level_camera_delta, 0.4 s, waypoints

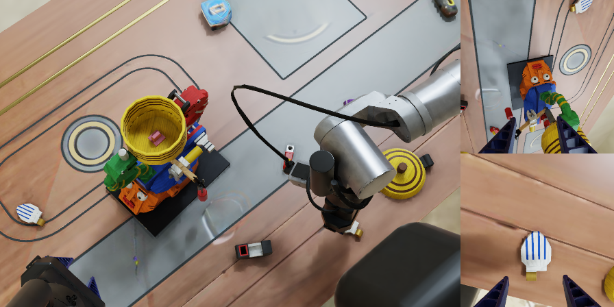R 216 1145 294, 7 100 -6, 48 1 88, 50. L -218 925 152, -6 89 45, -71 -35 61, 39. Camera 1201, 0 94 34, 100 0 0

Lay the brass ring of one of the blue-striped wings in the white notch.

R504543497501501501501 L500500500500500500499
